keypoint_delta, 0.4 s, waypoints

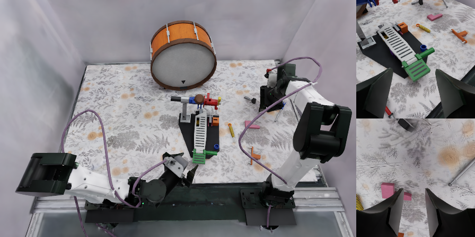R 381 777 509, -3 92 39, 100 4 -2, 32. L 23 704 238, 64 8 76, 76 0 -64, 66. Camera 853, -2 86 51, 100 2 0

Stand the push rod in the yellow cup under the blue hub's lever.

R551517531546494529547490489 L500500500497500503503500497
